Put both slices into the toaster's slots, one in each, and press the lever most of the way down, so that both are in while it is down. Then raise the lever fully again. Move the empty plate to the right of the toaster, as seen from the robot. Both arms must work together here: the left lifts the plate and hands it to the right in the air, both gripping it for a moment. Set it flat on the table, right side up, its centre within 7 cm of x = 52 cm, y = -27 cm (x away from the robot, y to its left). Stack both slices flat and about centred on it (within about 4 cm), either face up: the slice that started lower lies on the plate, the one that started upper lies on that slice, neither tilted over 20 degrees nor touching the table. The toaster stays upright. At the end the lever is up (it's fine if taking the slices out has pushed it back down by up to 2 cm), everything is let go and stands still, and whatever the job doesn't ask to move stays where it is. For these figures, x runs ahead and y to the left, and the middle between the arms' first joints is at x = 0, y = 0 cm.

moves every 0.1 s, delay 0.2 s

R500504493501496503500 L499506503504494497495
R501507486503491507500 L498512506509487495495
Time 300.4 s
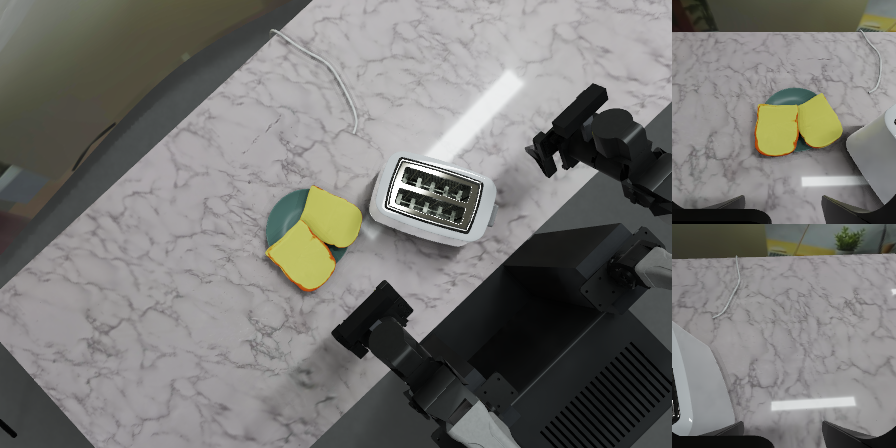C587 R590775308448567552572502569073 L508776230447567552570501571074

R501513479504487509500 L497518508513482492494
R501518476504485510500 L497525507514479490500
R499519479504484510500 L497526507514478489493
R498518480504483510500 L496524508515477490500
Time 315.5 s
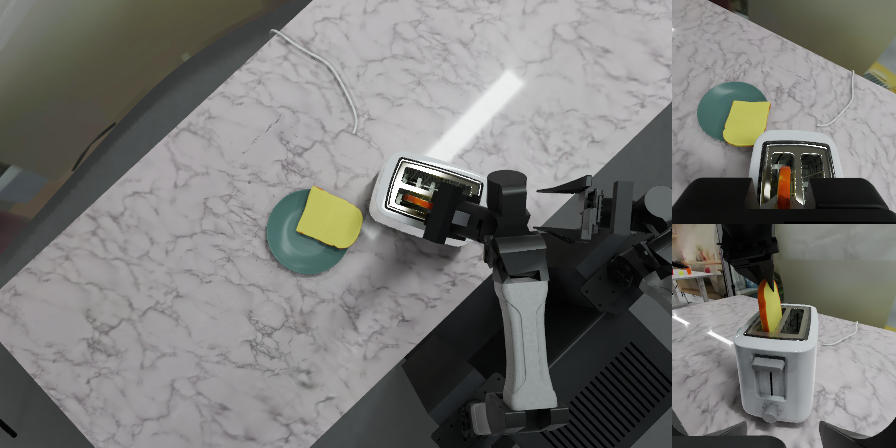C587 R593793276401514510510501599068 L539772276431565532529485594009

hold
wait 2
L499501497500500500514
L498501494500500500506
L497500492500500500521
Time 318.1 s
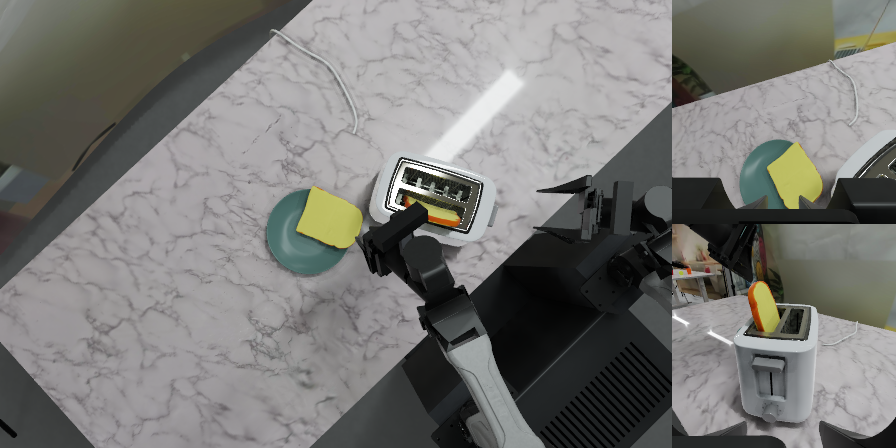C587 R593793276401514510510501599068 L508774262441553561580529552031

L487517501492523521500
L489517501493522522500
L491517501493522522500
L493518500493521522500
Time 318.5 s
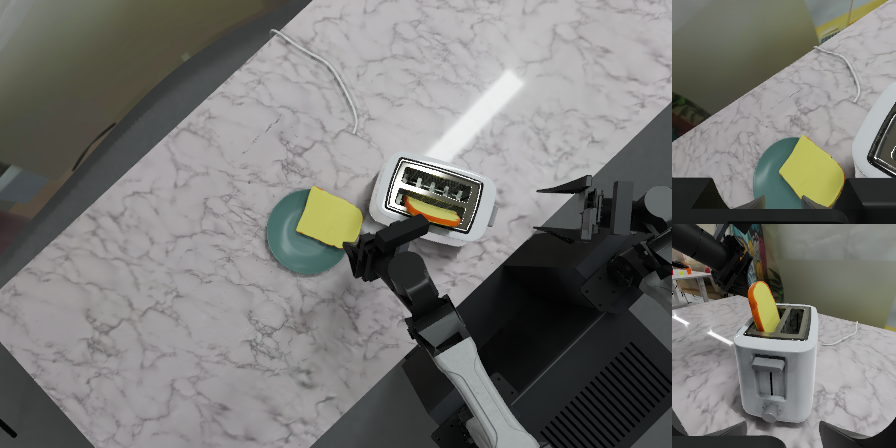C587 R593793276401514510510501599068 L503783259445550567582548531035

L494517500493521522500
L496517499494522522500
L498517498494522522500
L500517498494522522500
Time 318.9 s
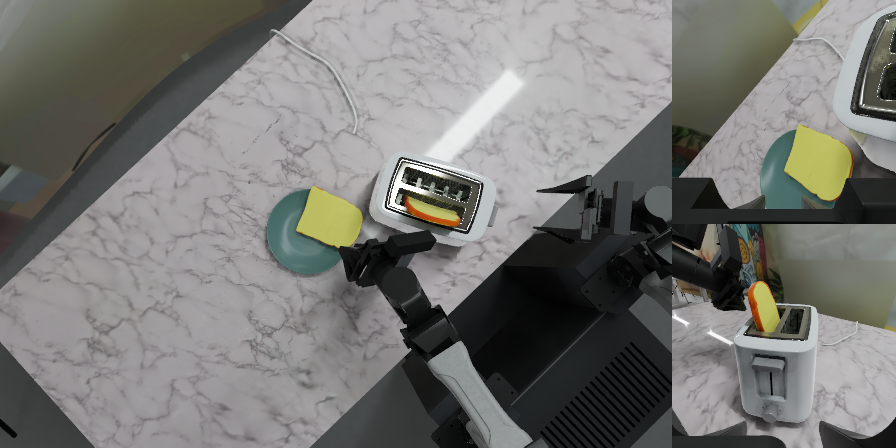C587 R593793276401514510510501599068 L502793256451549572577564509035

L501516499495522522500
L502514499496522521500
L502511499497520519500
L502508501498517516500
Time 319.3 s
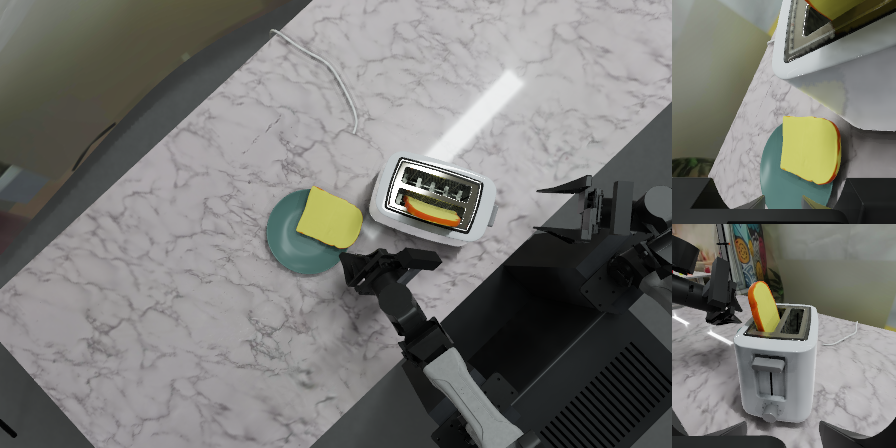C587 R593793276401514510510501599068 L502802252458547578564576489035

L502502504500512512500
L502502504500511510505
L502505503499509508505
L502510500498508507500
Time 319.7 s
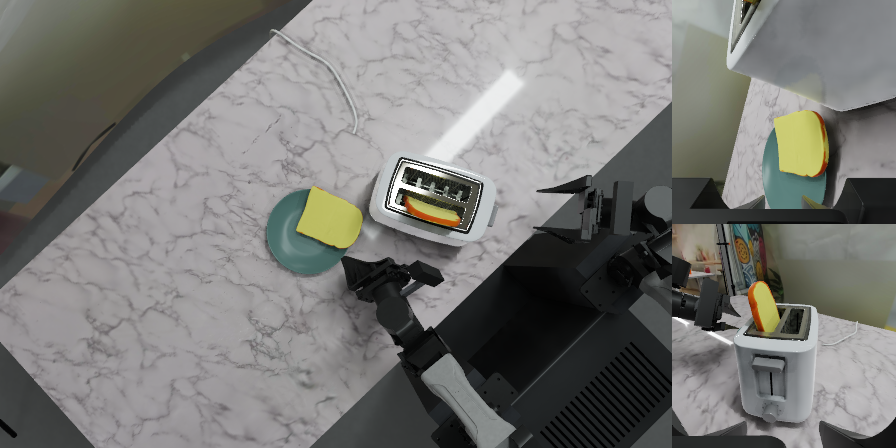C587 R593793276401514510510501599068 L503804251463543582552583480036

L503513499498508506500
L503514498497507505500
L502515498497507504500
L502515500497506503500
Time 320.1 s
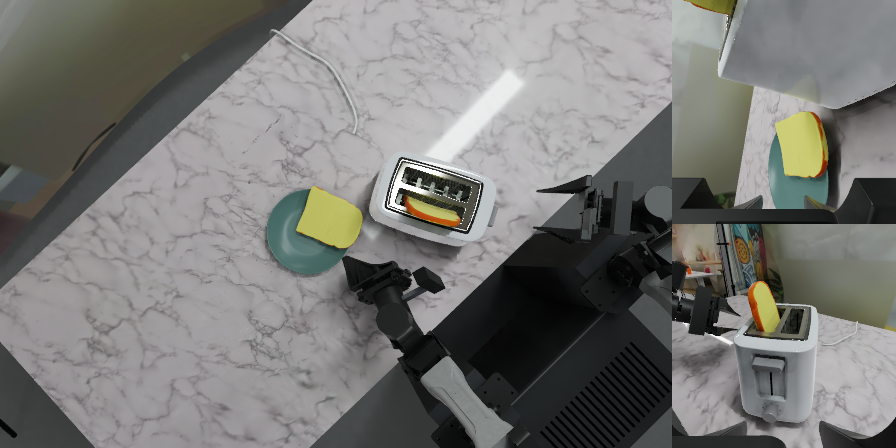C587 R593793276401514510510501599068 L503805250466541585544586476040

L502514501497505502500
L502513501498503500500
L502511501
L501511501
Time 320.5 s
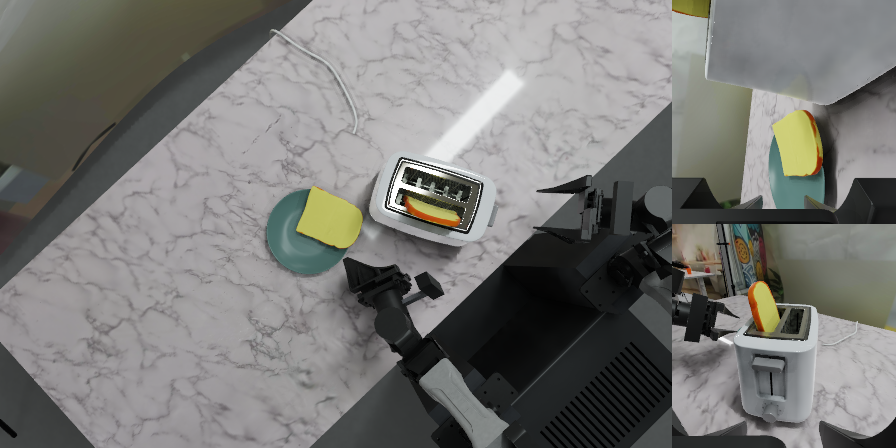C587 R593793276401514510510501599068 L504805250468541586540588473040

L501511501
L501512500497500498500
L501511500497500498500
L501507500
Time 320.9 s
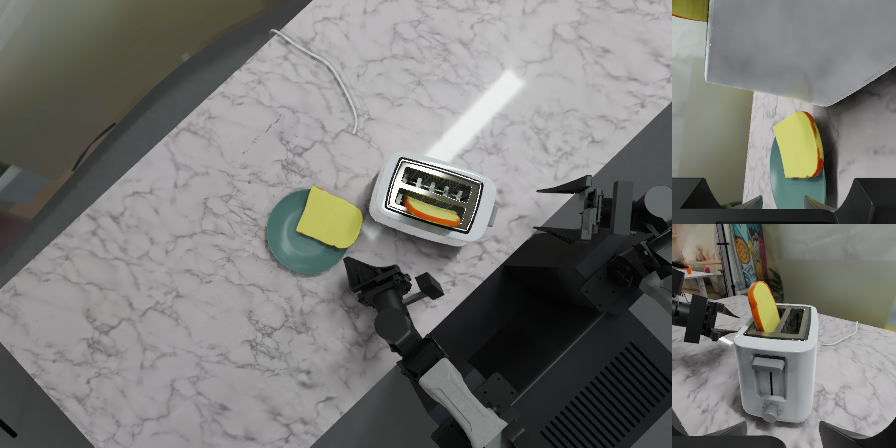C587 R593793276401514510510501599068 L504806250469541586540588473040

L501503500
hold
hold
hold
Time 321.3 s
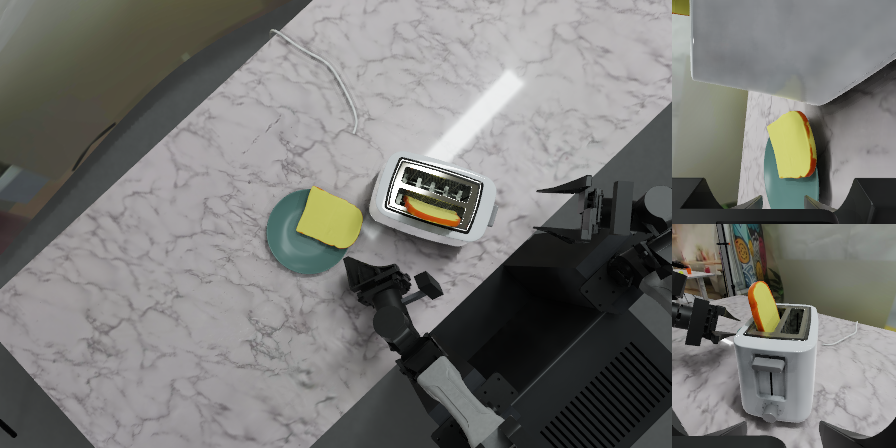C587 R593793276401514510510501599068 L504808250469542585540587472040

L504511510502506503500
L509519521505512507500
L509519521506513507500
L513515527509516509500
L513502534513519513500
L509493534514516513500
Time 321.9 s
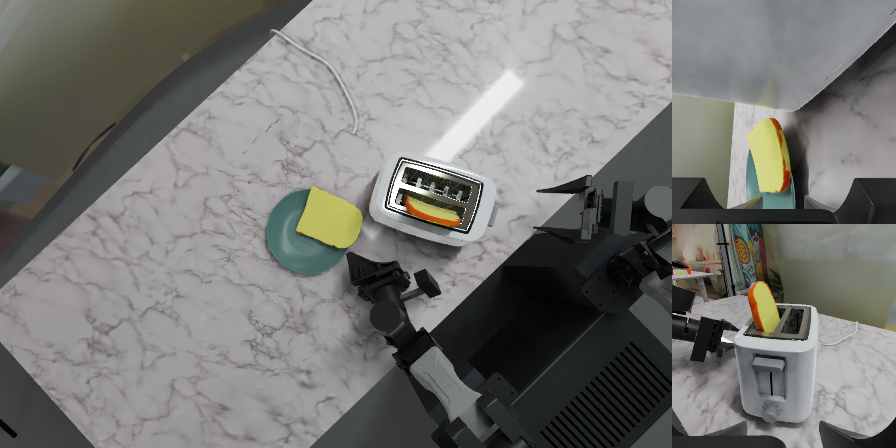C587 R593793276401514510510501599068 L506820253477544587538586466040

L508492534513515512500
L505492533512513510500
L504493529509511508500
L501494525506507505500
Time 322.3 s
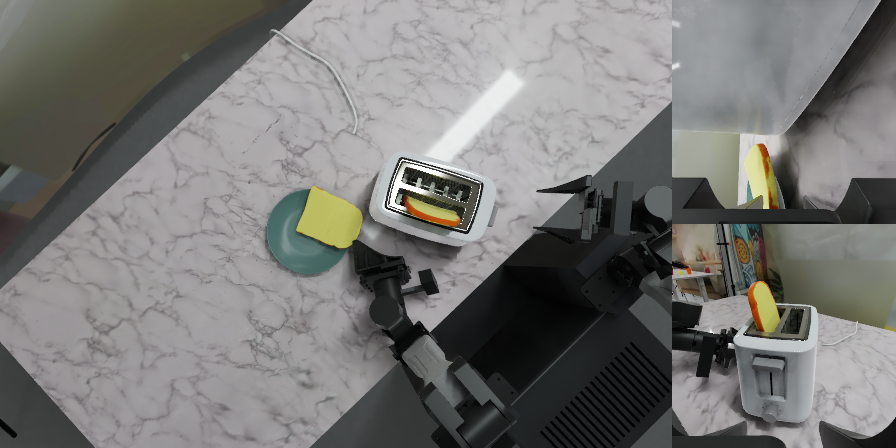C587 R593793276401514510510501599068 L508822262486533593524593471038

L500497521503504502500
L498498520502503501500
L499499515
L498500512
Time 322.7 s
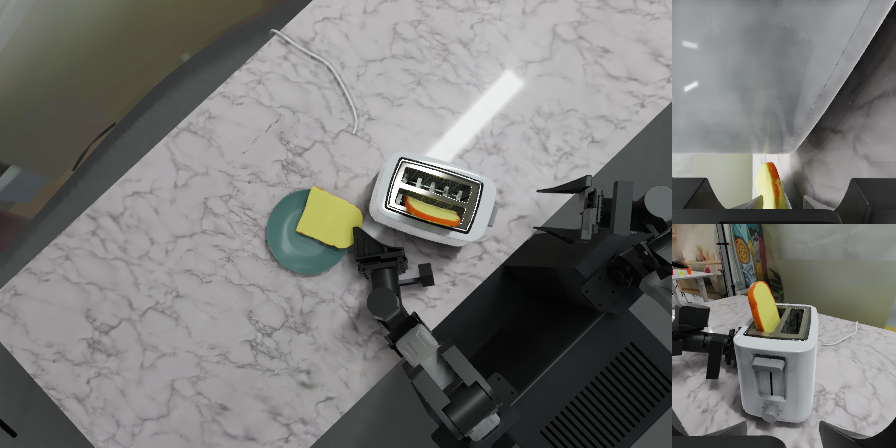C587 R593793276401514510510501599068 L507821268489528595518595474038

L498501512
L498501513
L498502514
L497503513
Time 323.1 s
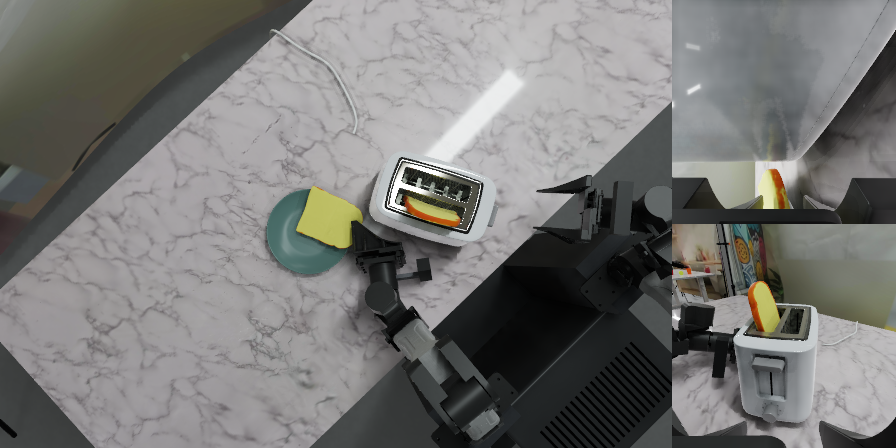C587 R593793276401514510510501599068 L506821271490527596517595475038

L497503511
L498503507
L499503505
L500503504
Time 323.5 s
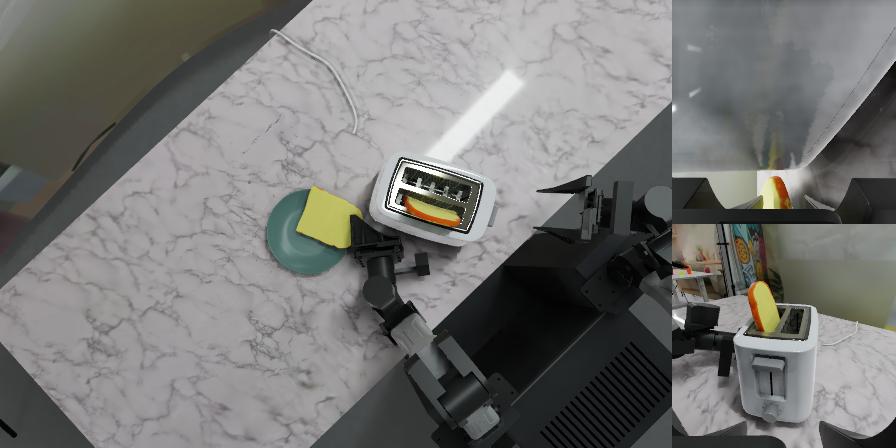C587 R593793276401514510510501599068 L506821273490527596517595475038

L500503504
L500503504
L500503503
L500503502
L500503500
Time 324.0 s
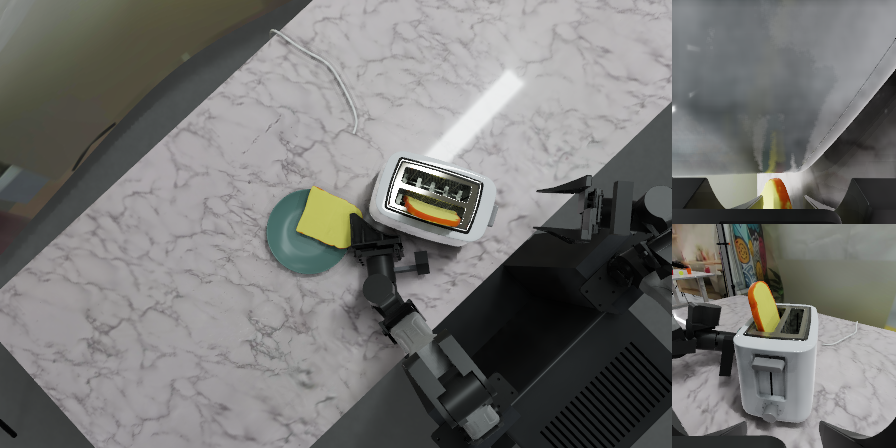C587 R593793276401514510510501599068 L506821274490527596517595475038

L500503500
L500503499
L500502499
L500502499
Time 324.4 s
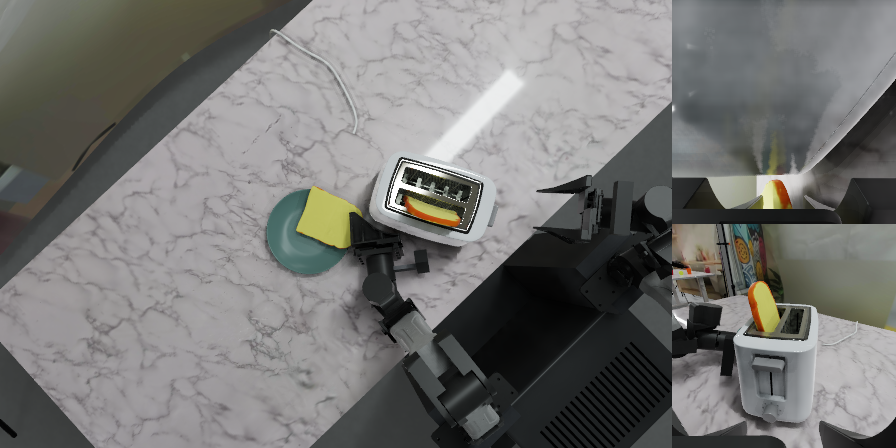C587 R593793276401514510510501599068 L505821274490527596517595475038

L500502499
L500502499
L500502499
L500502499
L500502499
L500499499504500500485
L500496500509500500485
L500491500513500502478
L500484500516500503490
L502486498512500502483
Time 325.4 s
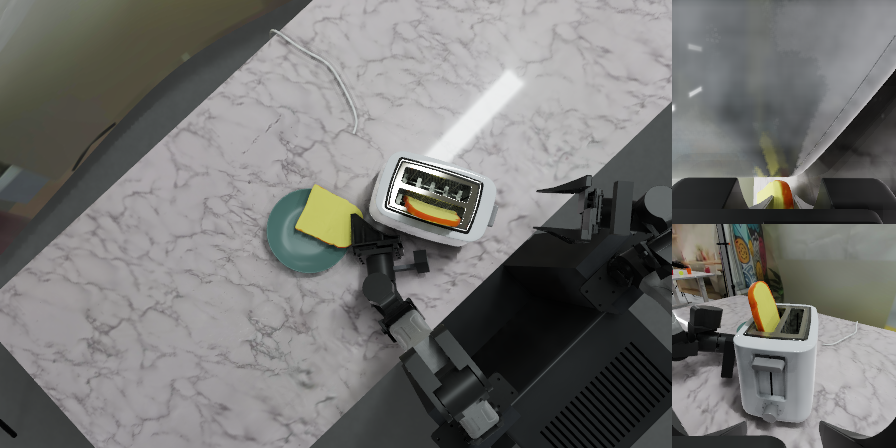C587 R593793276401514510510501599068 L505822275490523597518596479017

L503493496507500500490
L503494496504501499491
L503495496503501499491
L503497496
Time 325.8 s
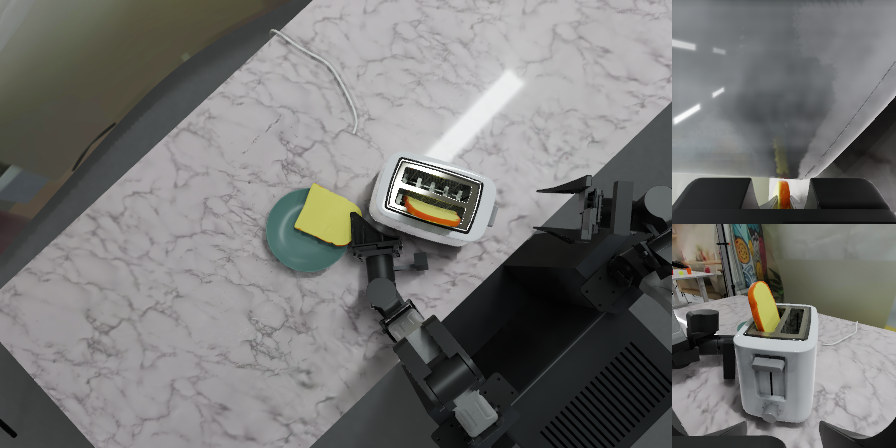C587 R593793276401514510510501599068 L505819276490514599515598488009

L502486495
L500473495
L498457490503496494491
L496442486507491489491
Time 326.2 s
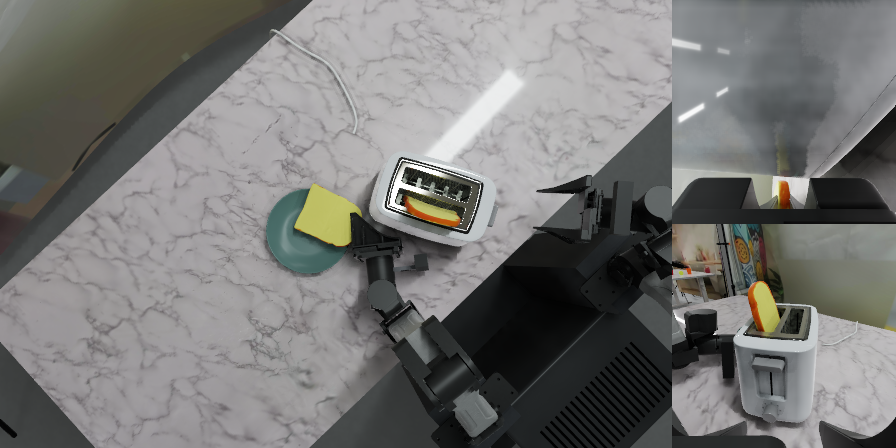C587 R593793276401514510510501599068 L505818275490513599516598489009

L496430484510486486491
L497424483513483485492
L500422484513481484492
L506425485512481483492
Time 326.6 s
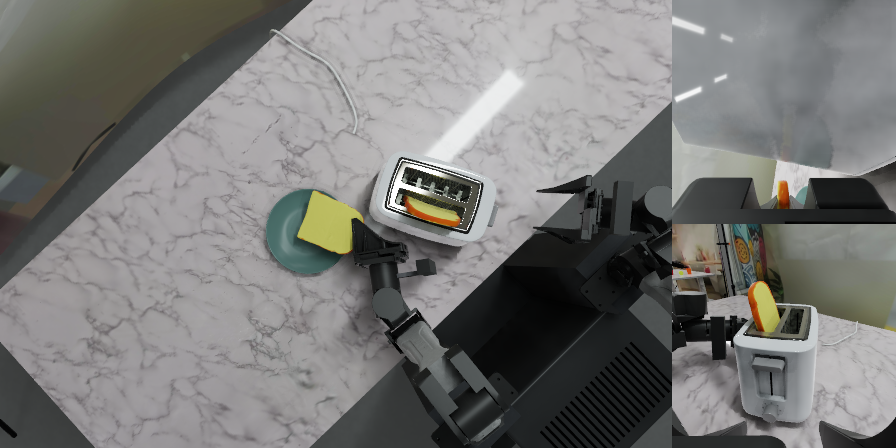C587 R593793276401514510510501599068 L505802270482510598531595496009

L511429487511481482492
L512432488510480481492
L513431494510478481492
L515428498511477481492
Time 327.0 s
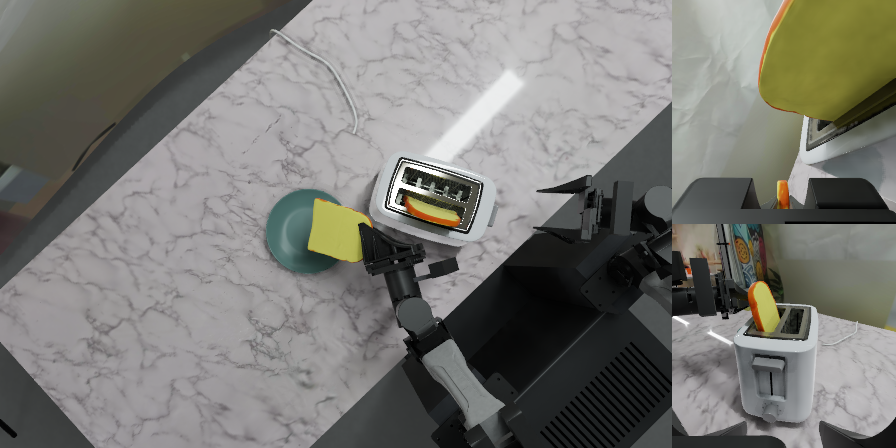C587 R593793276401514510510501599068 L511781268469503595547587512008

L519429501511476481492
L521432501510475481492
L523436501509474481492
L524437501509474481492
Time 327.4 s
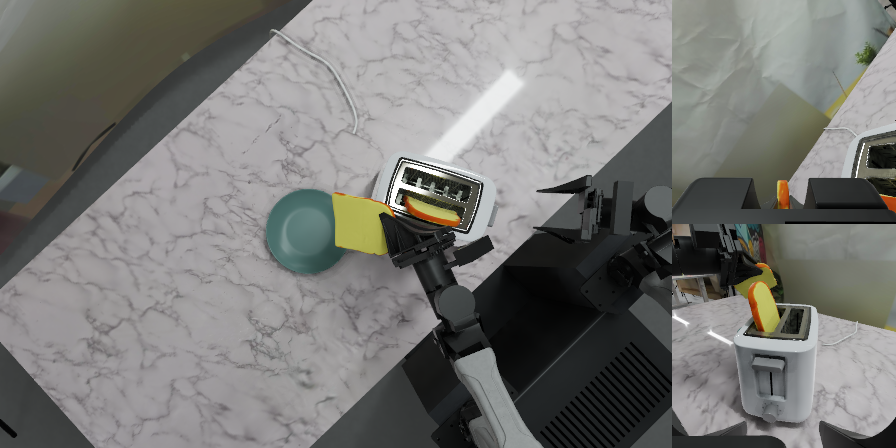C587 R593793276401514510510501599068 L520761274455502589559575529008

L525442502508473481492
L526451504507473481492
L528463503506473481492
L529470501506474481492
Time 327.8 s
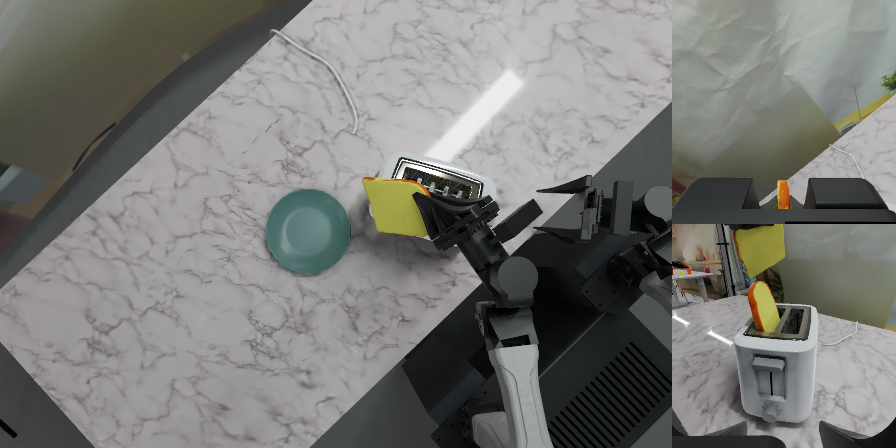C587 R593793276401514510510501599068 L533740281439503579565559548008

L527478498507474482492
L525483496509474482492
L519496496510474483492
L516505498510474484492
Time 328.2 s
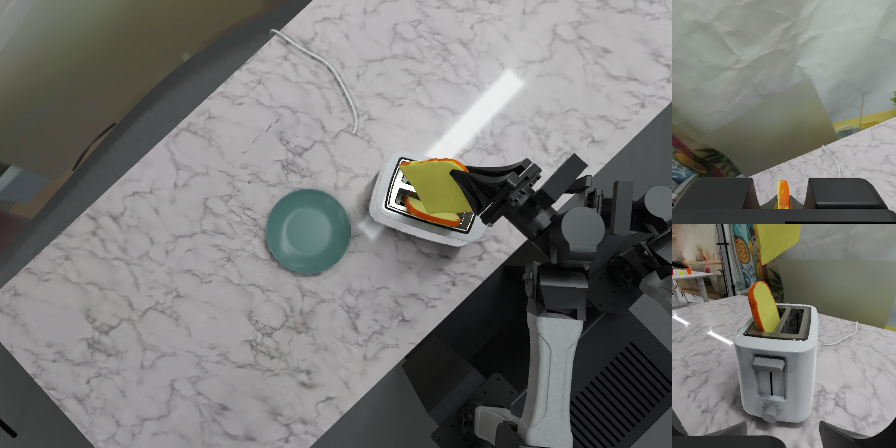C587 R593793276401514510510501599068 L545732288426511566564543564008

L506521497510474486492
L499528496509476489492
L494527491507480492492
L492518491508484495492
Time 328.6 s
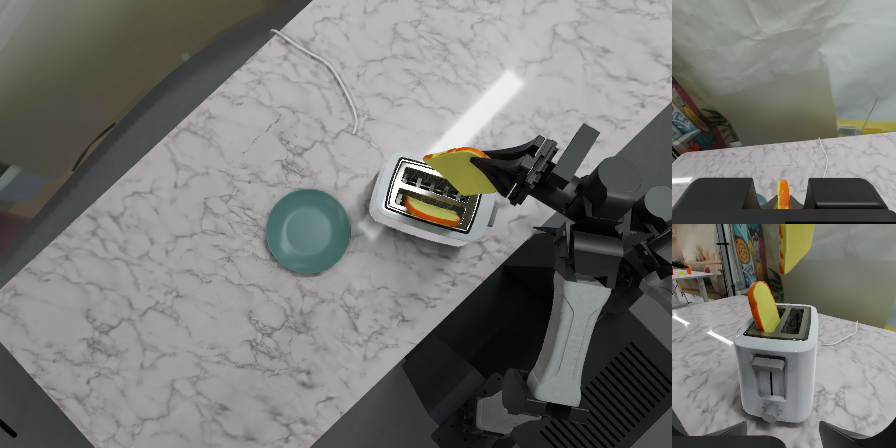C587 R593793276401514510510501599068 L550738292415518550553527581008

L491508491510487497492
L491501492510489498492
L491498495510490498492
L491500498508491499492
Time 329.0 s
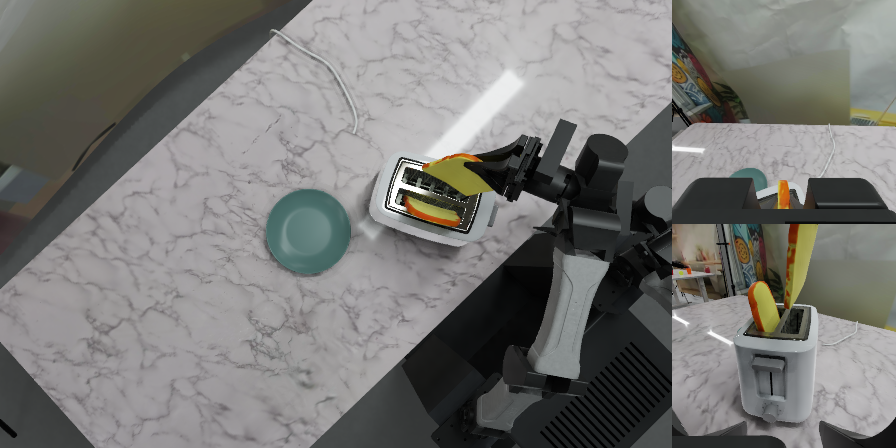C587 R593793276401514510510501599068 L550747291411521540544521587008

L491499498507492500492
L491497497506493500492
L492493497507494500492
L492492498508494500492
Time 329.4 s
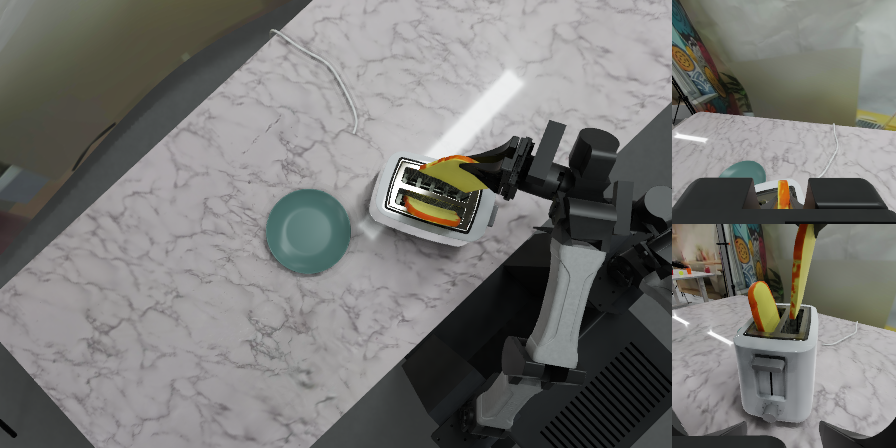C587 R593793276401514510510501599068 L549752292409523535539519590008

L493491497507495501492
L494489497506496501492
L495487498505497501492
L495487498504497502492
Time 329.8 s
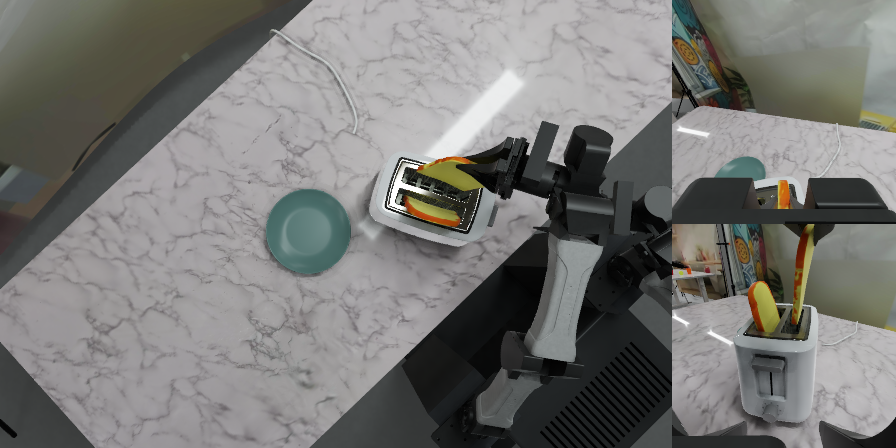C587 R593793276401514510510501599068 L548754292408523532536515592008

L495487498504498502492
L494487497504498502492
L495488497504498502492
L497486497504499501492
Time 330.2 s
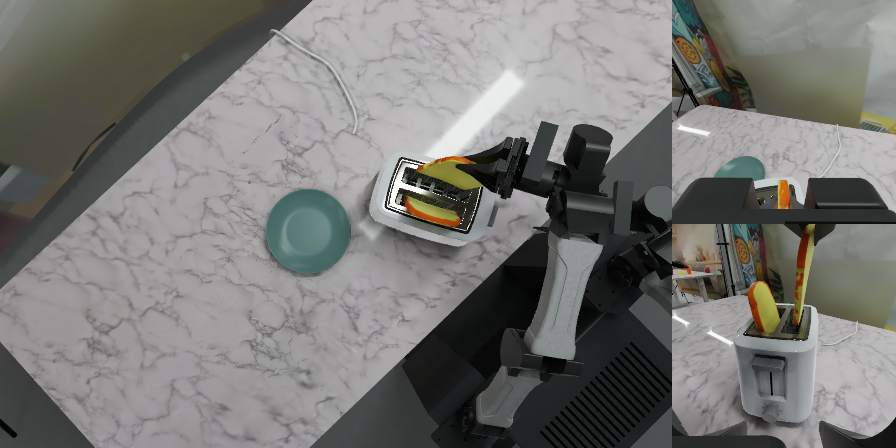C587 R593793276401514510510501599068 L547754292408522531535515592008

L498486497504499501492
L500488497
L500489497
L500490497
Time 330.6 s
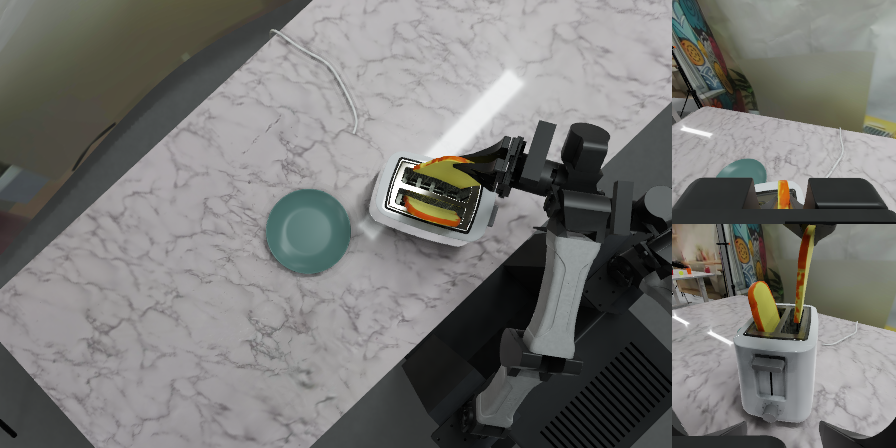C587 R593793276401514510510501599068 L546753292407520530533515593008

L501492498
L501495499
hold
L501503501
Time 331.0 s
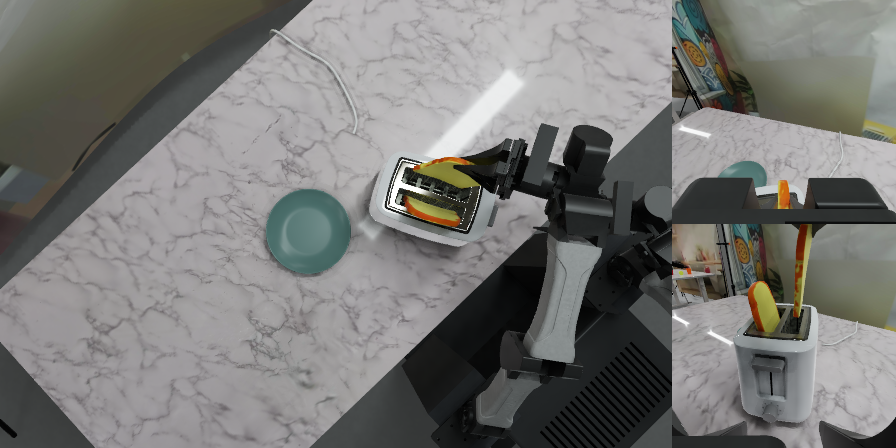C587 R593793276401514510510501599068 L546750291407519531533512594008

L501504501
L501504501
L501504501
L501504501
L500504501
L500504501
L500504501
L501504501
L498510498499499497492
L496515495500497495492
L494523494499497493492
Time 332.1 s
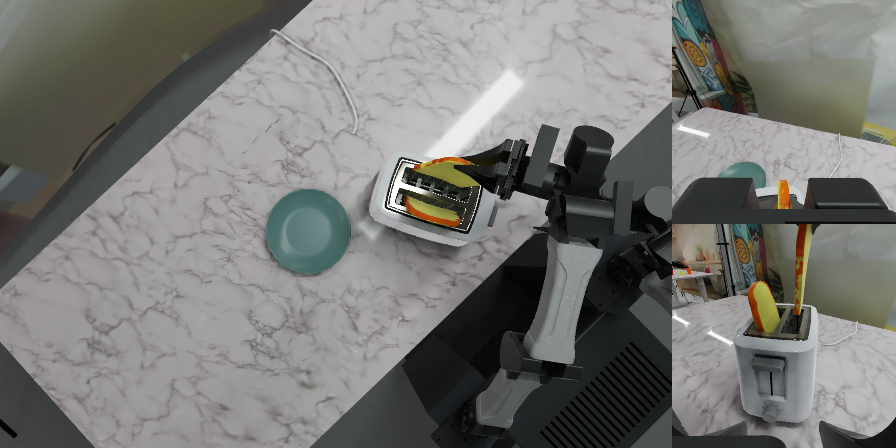C587 R593793276401514510510501599068 L546750291407519531533511594008

L491530497498497491492
L491540500495498489492
L491544501494499488492
L496538503494500491492
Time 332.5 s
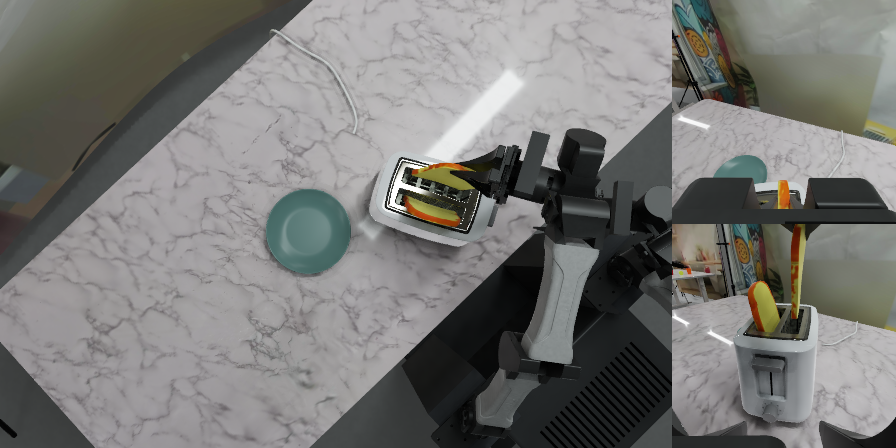C587 R593793276401514510510501599068 L544753289407525528530507595008

L498538503494500492492
L499530503496500492492
L499530503497500492492
L498525502497500494492
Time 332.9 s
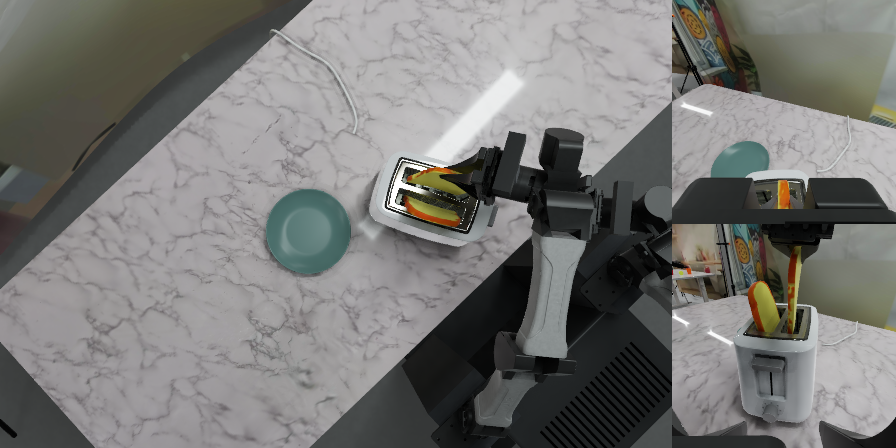C587 R593793276401514510510501599068 L542762289409532526530509595008

L498524502497500494492
L499517502499500495492
L499514502500500495492
L498515502500500495492
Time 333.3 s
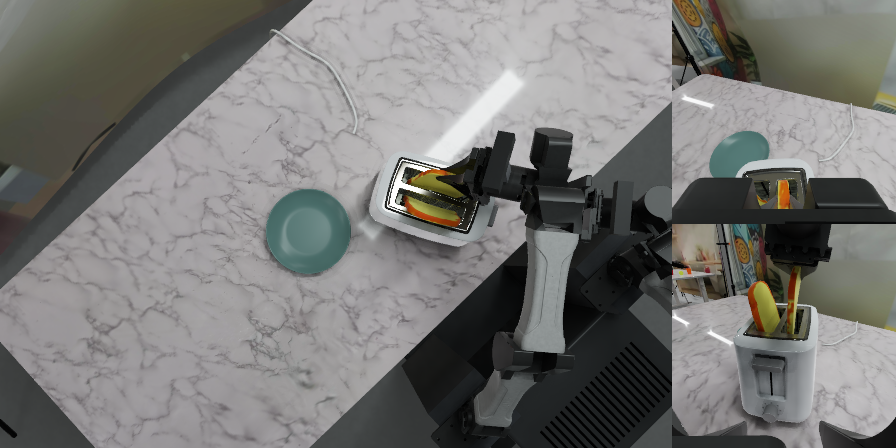C587 R593793276401514510510501599068 L541767289410537524530511595008

L498513501500500495492
L498511501500500495492
L498507500501500496492
L499504500501500497492
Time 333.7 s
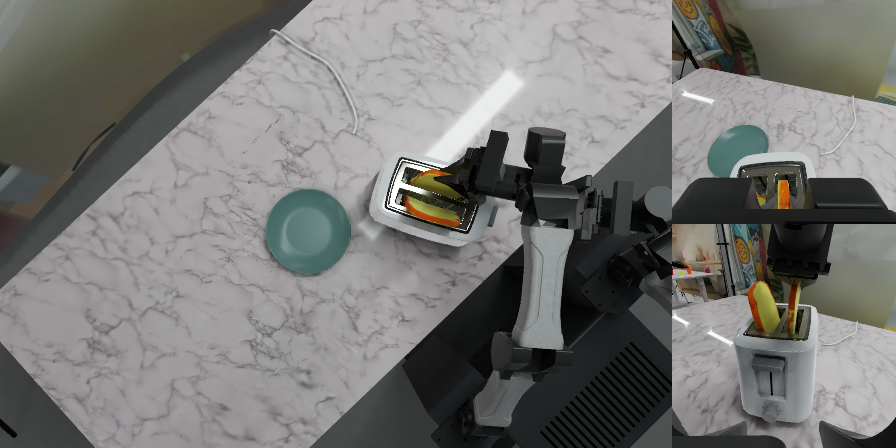C587 R593793276401514510510501599068 L541772289411540523530512594008

L500502500501500497492
L500499500502500497492
L500498500502500497492
L500498500
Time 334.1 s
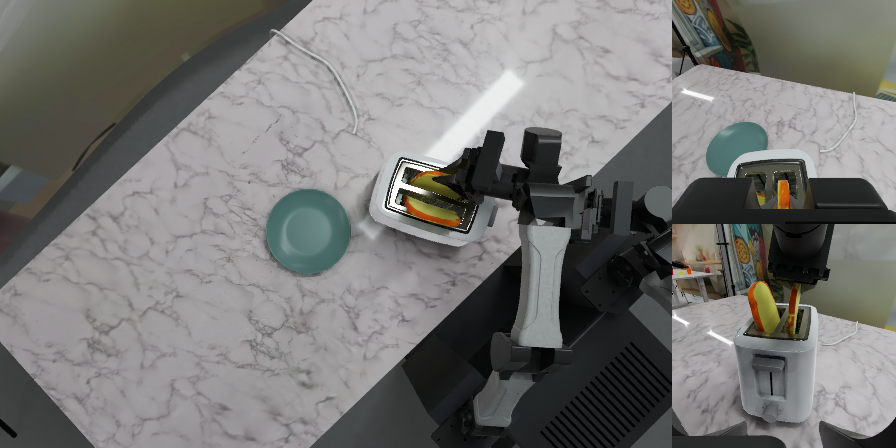C587 R593793276401514510510501599068 L541773289412541523530512594008

L499498499
L499497499
L500497499
L500497499
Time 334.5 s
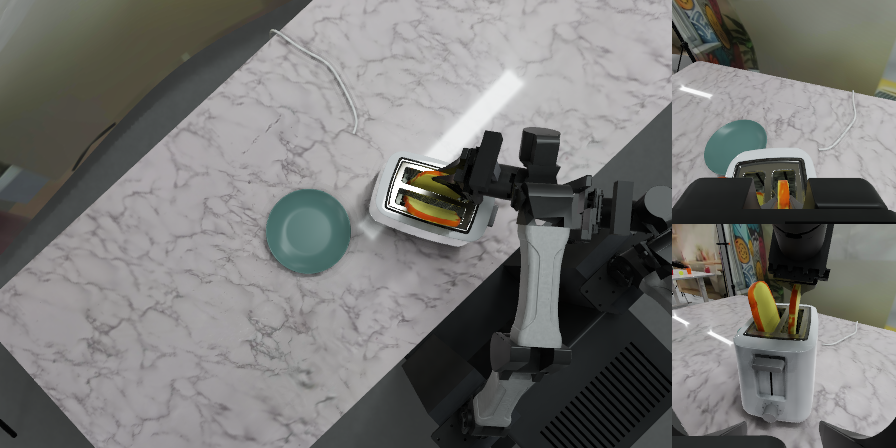C587 R593793276401514510510501599068 L541774289412542523531511595008

hold
hold
hold
hold
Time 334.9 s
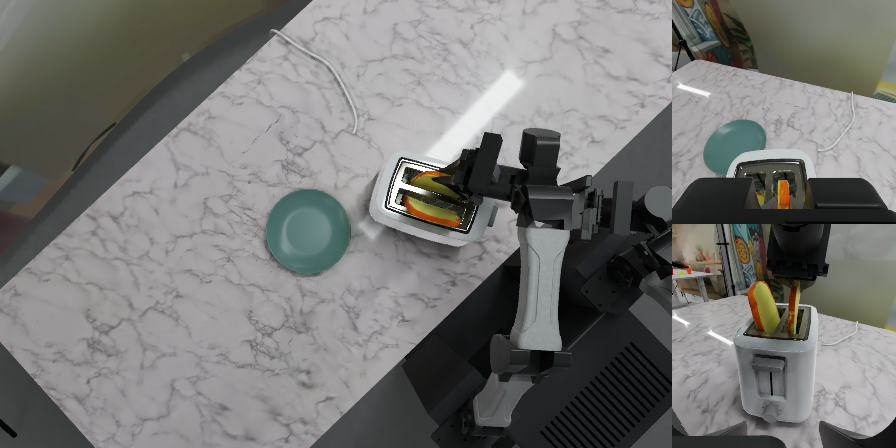C587 R593793276401514510510501599068 L541773289413542524531510595008

L501501502499500501514
L502501504499500501508
L502501506499500501523
L503502509499500501510
L514499504499500507509
L525496499499500514500
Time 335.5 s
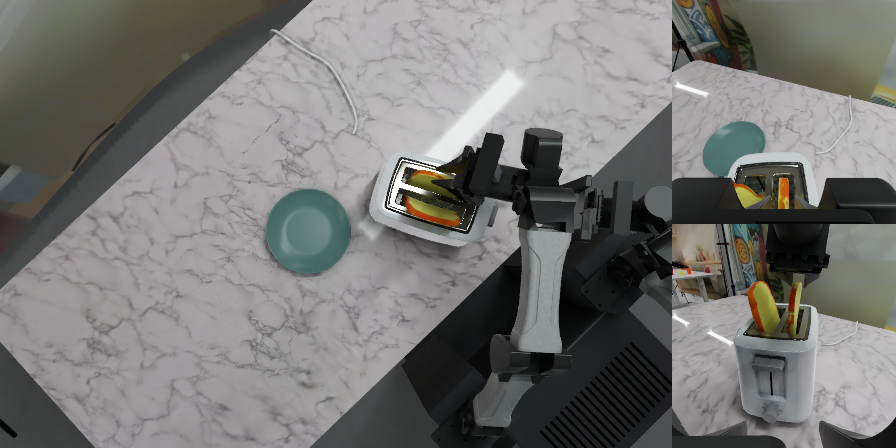C587 R593793276401514510510501599068 L541768289413542526530505595034

L533495493495506513500
L538492490492513509500
L531489487492518502500
L523481486495521498500
